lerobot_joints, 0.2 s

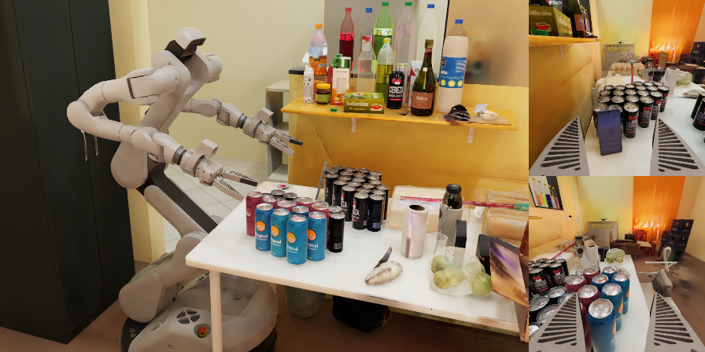R joints -129 2 9 -164 6 -16 6, 346 -254 222, 94 2 -35, 2 -100 0, 119. L joints 127 -4 -9 -164 -4 18 -6, 348 268 218, 93 2 -36, 1 -100 -2, 119. Base. Camera 944 -1685 837, -33 88 -34, 94 35 0
{"right_j1.pos": -128.7, "right_j2.pos": 2.5, "right_j3.pos": 8.7, "right_j4.pos": -164.2, "right_j5.pos": 6.2, "right_j6.pos": -15.9, "right_j7.pos": 5.9, "right_grip.pos": 99, "left_j1.pos": 127.5, "left_j2.pos": -4.1, "left_j3.pos": -8.9, "left_j4.pos": -164.2, "left_j5.pos": -4.3, "left_j6.pos": 17.7, "left_j7.pos": -6.0, "left_grip.pos": 99, "forward.pos": 0.0, "left.pos": 0.0, "turn_left.pos": 0.0}

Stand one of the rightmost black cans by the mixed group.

{"right_j1.pos": -128.7, "right_j2.pos": 2.5, "right_j3.pos": 8.7, "right_j4.pos": -164.2, "right_j5.pos": 6.2, "right_j6.pos": -15.9, "right_j7.pos": 5.9, "right_grip.pos": 99, "left_j1.pos": 127.5, "left_j2.pos": -4.1, "left_j3.pos": -8.9, "left_j4.pos": -164.2, "left_j5.pos": -4.3, "left_j6.pos": 17.7, "left_j7.pos": -6.0, "left_grip.pos": 99, "forward.pos": 9.5, "left.pos": 1.1, "turn_left.pos": 0.0}
